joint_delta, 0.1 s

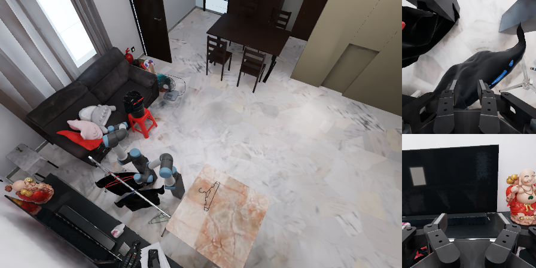R joints -306 -85 125 -45 -33 -172, 153 -621 984, 100 -4 -6, -5 -100 -5, 72. L joints -246 -92 143 -144 -91 105, 259 -11 803, 1 -5 -100, -16 98 -5, 30. Camera 608 923 3115, -47 -23 -85, -44 90 0

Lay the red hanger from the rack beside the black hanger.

R500500500500500500501 L367595457358613671501
